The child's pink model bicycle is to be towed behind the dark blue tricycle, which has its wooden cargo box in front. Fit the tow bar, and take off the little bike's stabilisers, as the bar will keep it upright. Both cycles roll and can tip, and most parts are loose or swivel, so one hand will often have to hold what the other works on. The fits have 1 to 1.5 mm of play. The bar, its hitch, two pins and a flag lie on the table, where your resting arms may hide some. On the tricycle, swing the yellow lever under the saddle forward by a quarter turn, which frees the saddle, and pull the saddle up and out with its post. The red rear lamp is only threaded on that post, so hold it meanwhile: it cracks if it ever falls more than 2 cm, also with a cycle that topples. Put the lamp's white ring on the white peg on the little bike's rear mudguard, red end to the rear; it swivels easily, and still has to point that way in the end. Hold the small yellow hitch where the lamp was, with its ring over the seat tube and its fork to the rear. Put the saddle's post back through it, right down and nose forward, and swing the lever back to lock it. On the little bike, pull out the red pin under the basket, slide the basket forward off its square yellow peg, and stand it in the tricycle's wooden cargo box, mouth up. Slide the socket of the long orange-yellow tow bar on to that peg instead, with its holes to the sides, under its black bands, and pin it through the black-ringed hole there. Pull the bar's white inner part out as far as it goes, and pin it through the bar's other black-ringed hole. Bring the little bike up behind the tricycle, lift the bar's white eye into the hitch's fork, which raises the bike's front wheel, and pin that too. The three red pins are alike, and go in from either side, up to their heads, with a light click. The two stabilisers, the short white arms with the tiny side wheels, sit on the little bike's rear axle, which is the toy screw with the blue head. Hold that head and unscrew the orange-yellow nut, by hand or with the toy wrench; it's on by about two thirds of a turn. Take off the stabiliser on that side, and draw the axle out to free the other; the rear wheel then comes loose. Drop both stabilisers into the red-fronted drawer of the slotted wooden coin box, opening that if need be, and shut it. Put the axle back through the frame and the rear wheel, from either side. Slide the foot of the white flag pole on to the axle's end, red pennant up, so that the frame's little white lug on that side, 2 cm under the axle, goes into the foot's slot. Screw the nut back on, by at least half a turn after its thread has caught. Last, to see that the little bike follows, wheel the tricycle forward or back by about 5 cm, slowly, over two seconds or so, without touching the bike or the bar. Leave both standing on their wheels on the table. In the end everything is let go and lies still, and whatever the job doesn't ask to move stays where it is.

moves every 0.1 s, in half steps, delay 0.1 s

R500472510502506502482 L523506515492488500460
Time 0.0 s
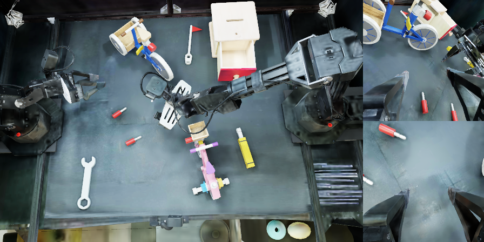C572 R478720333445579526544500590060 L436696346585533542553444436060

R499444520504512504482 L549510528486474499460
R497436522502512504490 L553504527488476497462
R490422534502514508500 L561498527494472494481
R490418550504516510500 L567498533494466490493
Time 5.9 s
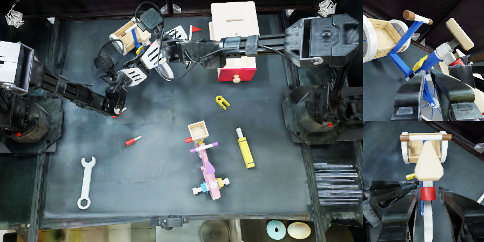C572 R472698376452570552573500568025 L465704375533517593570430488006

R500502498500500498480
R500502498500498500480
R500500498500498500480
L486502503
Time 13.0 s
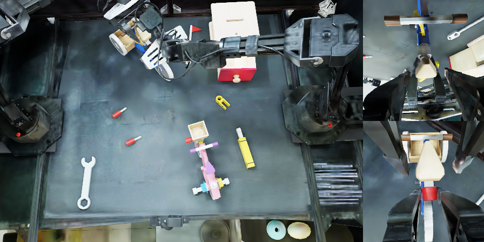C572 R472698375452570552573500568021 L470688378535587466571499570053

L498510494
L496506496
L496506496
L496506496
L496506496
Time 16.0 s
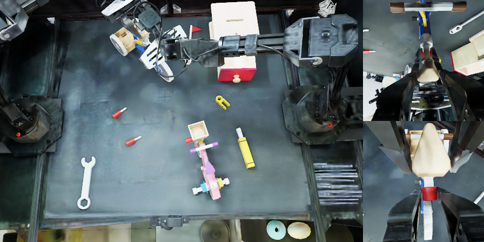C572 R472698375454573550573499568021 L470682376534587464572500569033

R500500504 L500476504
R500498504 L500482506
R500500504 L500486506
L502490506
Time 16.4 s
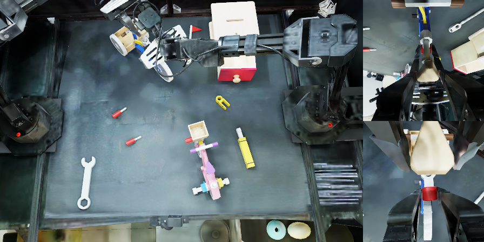C572 R472698375454573550573499568021 L470680376534587464572500569033

L502490504
L502490506
L502492504
L500494504
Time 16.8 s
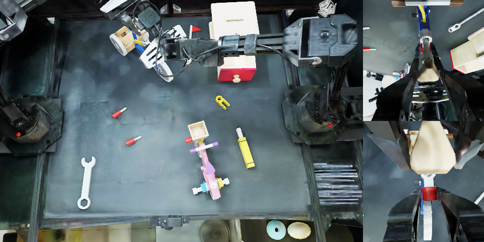C572 R472698375454573550573499568021 L470679377534587464572500570033

L500498504
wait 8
L498472500
L498444500
L500426498
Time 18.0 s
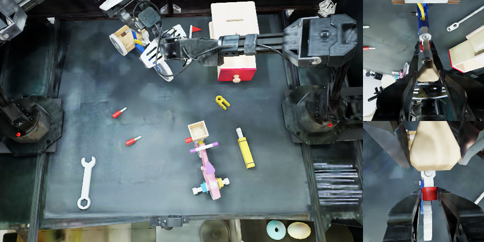C572 R472698376454573551573499568021 L470676377535587465571500570033

L498422498
R498498496 L498452496
L500482496
R515484475 L502504498
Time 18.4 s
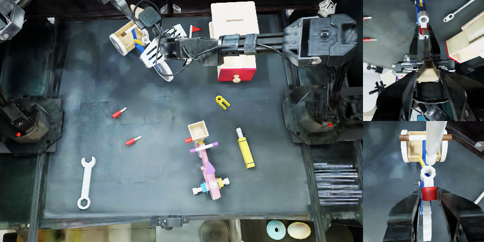C572 R472698376454573551573499568021 L469664377536587466571498570033

R532470455500504500490 L502506498
R536464452 L502510498
R539462436502504502490 L502510498
R541468428502504502490 L502510498
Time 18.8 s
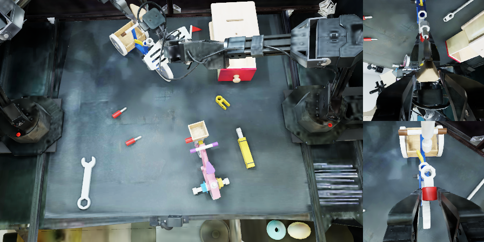C572 R476694371456573552576499565021 L469663377536587466571498570033

R548472422502506502490 L502510498
R535480442 L502508498
R535482442502502500490 L502506498
R537484438502506500490 L502506498
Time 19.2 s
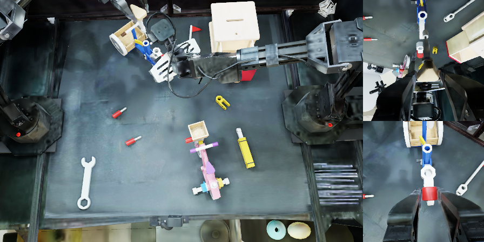C572 R482691361457573554578500563021 L469664377535587466571499570033

R544482424502508500490
R531486439
R531488439504502500490
R535488440504506500490
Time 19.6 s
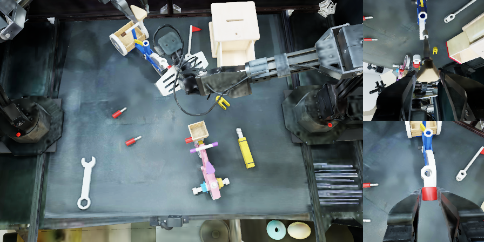C572 R487689350459572556581500559021 L469664377535587465571500570033

R540484424502506500490
R529490439
R529488439502502500490
R533490439502508500490
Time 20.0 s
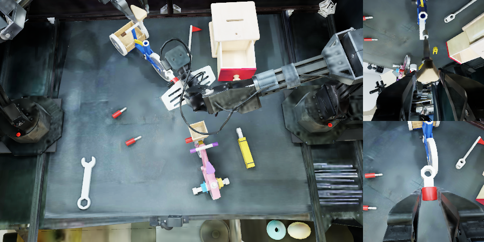C572 R491687340461572557583500556021 L469664377535587465571500570033

R538488424504508500490
R527488439
R523484441502504502490
R525482437502506502490
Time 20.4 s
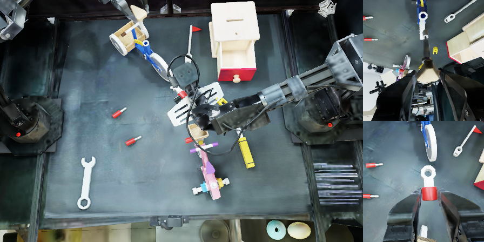C572 R496686329464572560585499553021 L469664377535587465571500570033

R530480423502508502490
R521488437
R519490439502504500490
R523490437502506500490
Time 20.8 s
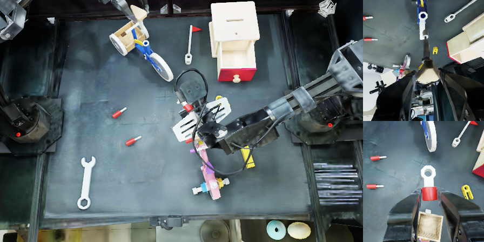C572 R500683319466571561587500549021 L469664377535587465571500570033

R528488421504508500490
R521494435
R521492439502504500490
R523492437502508502490
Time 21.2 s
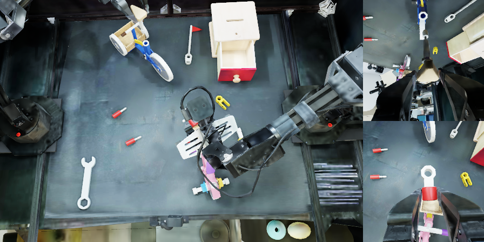C572 R503682308468571563589499546021 L469664377535587465571500570033

R528492421502508502490
R523494439
R523494439502504500490
R523494437502508500490
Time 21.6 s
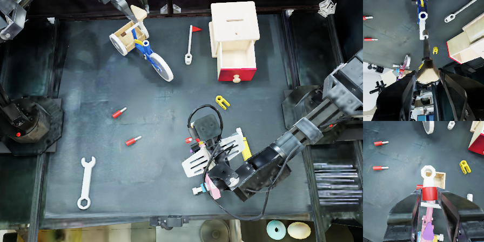C572 R507681297470571564591500542021 L469665377535587465571500570033

R530494421504508500490
R525496439
R527498439502504500490
R527502435502508502490
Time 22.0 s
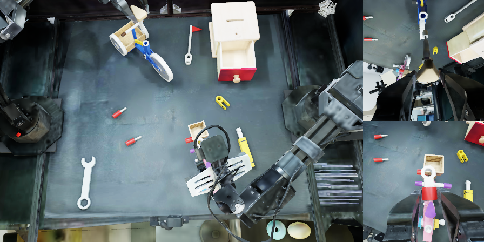C572 R510680286473570566592499539021 L469665377535587465571500570033

R532504423504510502490
R527502439
R527512443502504500490
R527522441502506500490
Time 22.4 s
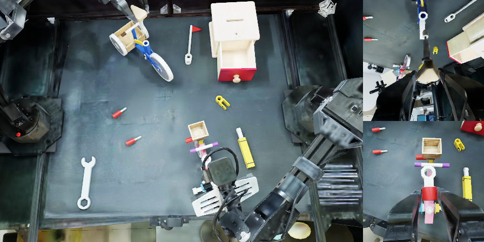C572 R514681275476569568594499534021 L469665377535587465571500570033

R531530431502508500490
R527518447
R522526463502504502490
R515536475
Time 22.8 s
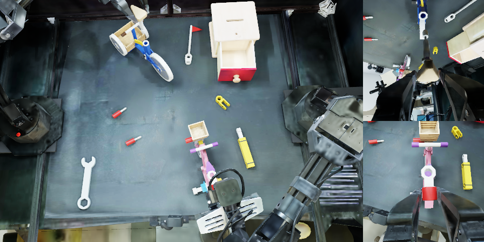C572 R518686266479569569595499530021 L469665377535587465571500570033

R513542479502506502490
R513536481
R513528483
R511520484502502500490
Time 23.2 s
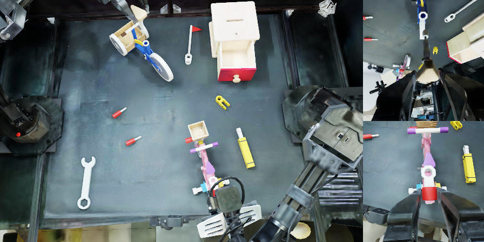C572 R519693264481569570596500527021 L469665377535587465571500570033

R511514488
R508512492
R508510496
R508512496
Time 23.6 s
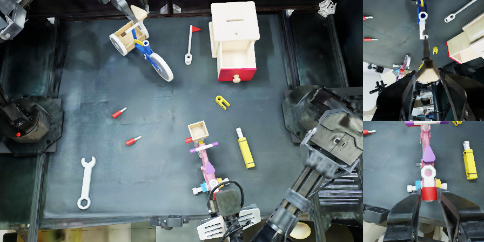C572 R519696262482569570597499526021 L469665377535587465571500570033

R508514496
R510516498
R512512501
R512504501
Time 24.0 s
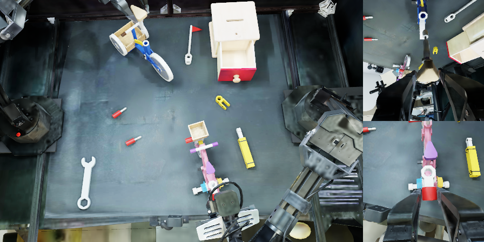C572 R519698262481570569597500526021 L469664377535587465571500570033

R512502503
R512502503
R512502501
R510500500
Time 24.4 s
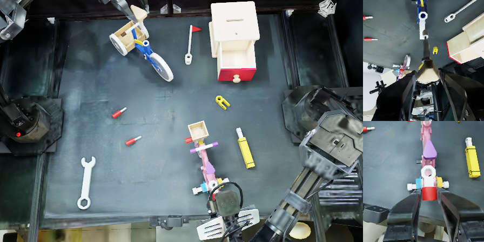C572 R519699262482569570597500526021 L470664377535587465571500570033

R506498500
R500496502
R500496502
hold
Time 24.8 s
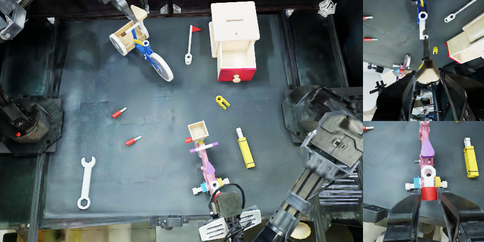C572 R520699262482568571597499526021 L470664377535587465571500570033

R500496500
R500496500
hold
R500500502500496504490
R502502502500494510490
R504504500500494508490
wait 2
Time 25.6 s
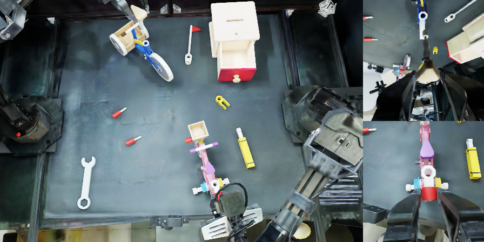C572 R521700262478567571596502528021 L470664377535587465571500570033

R498496500
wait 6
R500506500
R500510500
R500514500
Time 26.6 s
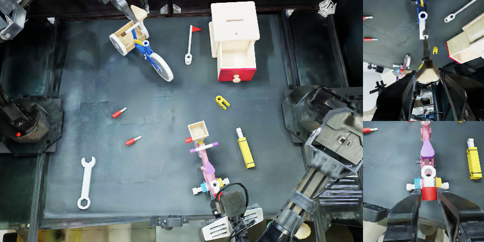C572 R520700262477567570596503529021 L470664377535587465571500570033

R500518500
R500522502
R502520502
R502524502
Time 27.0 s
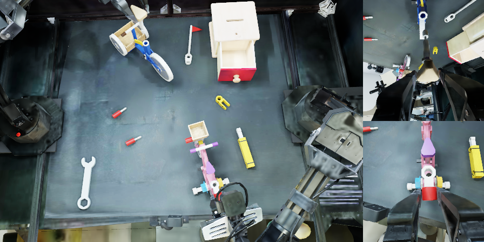C572 R520701262476568570596504529021 L470664377535587465571500570033

R502528502
R502526500
R502524502
R504520502
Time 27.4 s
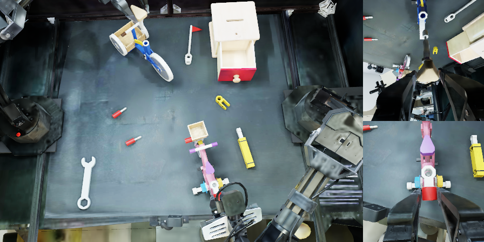C572 R520702262476568569596505529021 L470664377535587465571500570033

R504520502
R502518502
R502518502
R502514500
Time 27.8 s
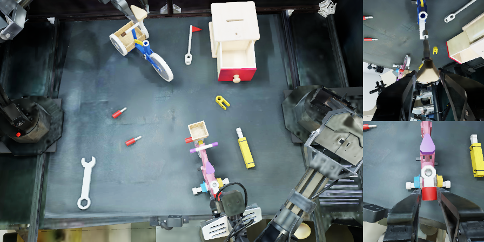C572 R520704262476568570596504529021 L470664377535587465571500570033

R502508502
hold
hold
hold
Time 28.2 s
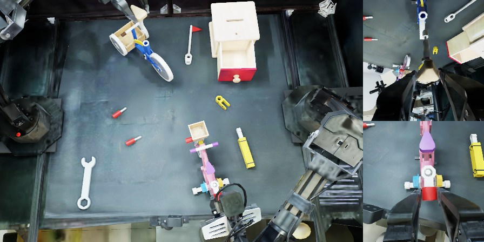C572 R521705262477567570596503529021 L470664377535587465571500570033

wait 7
R500500498500500500520
R500500498500500500520
R500498500500500500517
hold
hold
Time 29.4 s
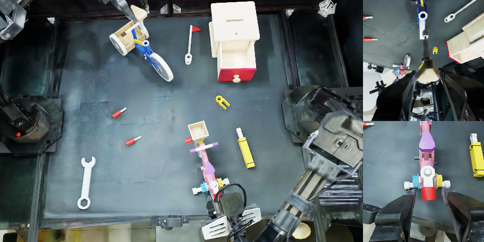C572 R521705262477567570596503529039 L470664377535587465571500570033

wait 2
R502466492496500496500
R505436486492500492500
R514406505496494496500
R521386527500486502500
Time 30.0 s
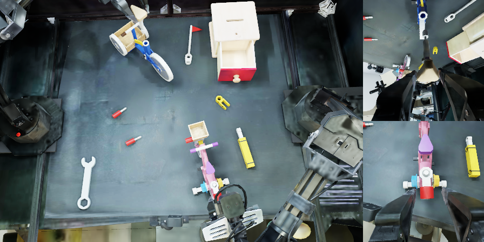C572 R522700262479568570596499529040 L470664377535587465571500570033

R528424551502484506500
R533472568504486504500
R535504574504486504500
R523508555504490504500
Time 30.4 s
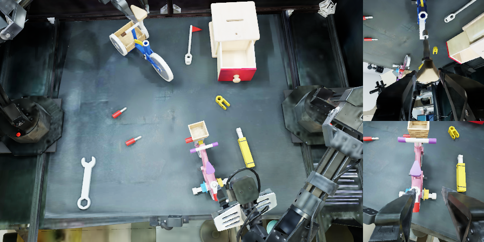C572 R526690271473567569593500537040 L470664377535587465571500570033

R522514551504490504500
R525524559504490502500
R529530567504488504500
R522522551504490502500
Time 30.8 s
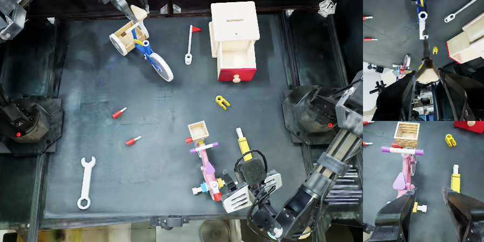C572 R531693281468564569591501542040 L470664377535587465571500570033

R520526551504490502500
R523532557506490502500
R527540567506488504500
R520528549504490502500
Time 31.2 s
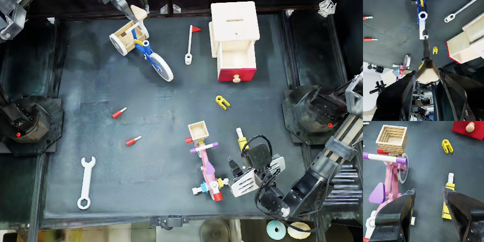C572 R535698291463562569589501546040 L470664377535587465571500570033

R520530551504490502500
R521534559506488502500
R525542569508488502500
R518532553506490500500
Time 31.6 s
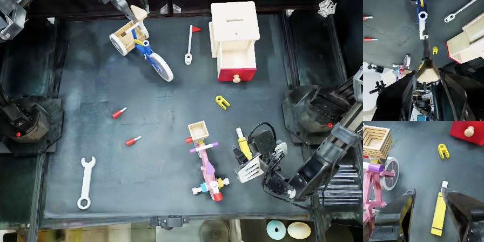C572 R538703300457560568585502552040 L470664377535587465571500570033

R515532555506490500500
R513536565506490500500
R514544577508490502500
R511534561506494500500
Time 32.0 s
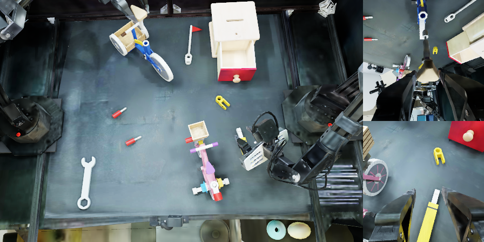C572 R541708309452558566582503558040 L470664377535587465571500570033

R503534562506494500500
R497540570508492500500
R496544578510490500500
R501538562508492496500
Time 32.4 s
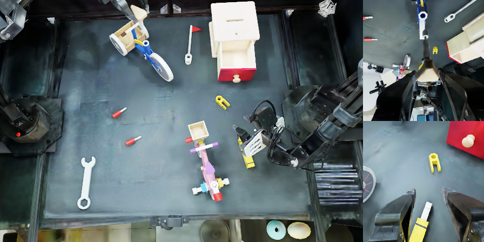C572 R540713319447555564579504562040 L470664377535587465571500570033

R496534552508494496500
R490532546508494496500
R490530544508496496500
R494526540506496496500
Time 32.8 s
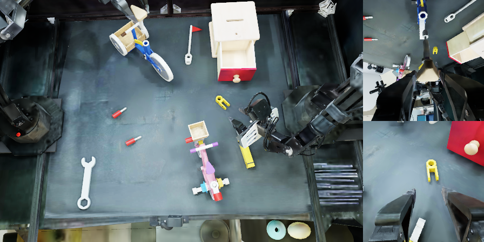C572 R538718327443553563576504565040 L470664377535587465571500570033

R496524534506498496500
R501522528506498496500
R501520526506498494500
R505520526506498494500
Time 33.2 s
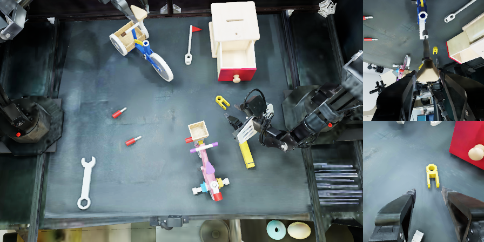C572 R535720330441552562574504567040 L470664377535587465571500570033

R503518528506500496500
R505520526504500496500
R509518524504502494500
R511514519504502494500
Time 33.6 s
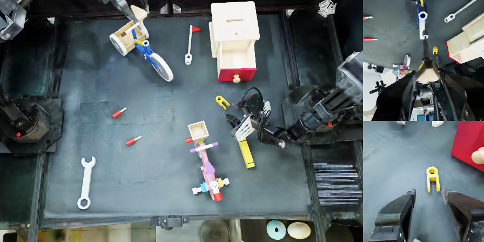C572 R534722332440551562573503569040 L470664377535587465571500570033

R511510515504502494500
R511510513504502494500
R513510515504502494500
R513510515504502494500
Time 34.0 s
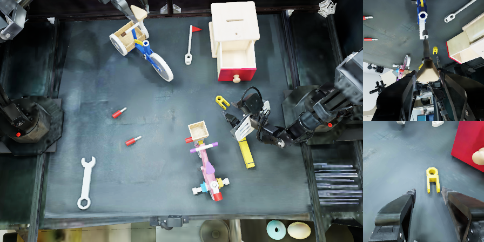C572 R534722333440551562573503569040 L470664377535587465571500570033

R510508510
R506506506
R504504504
hold
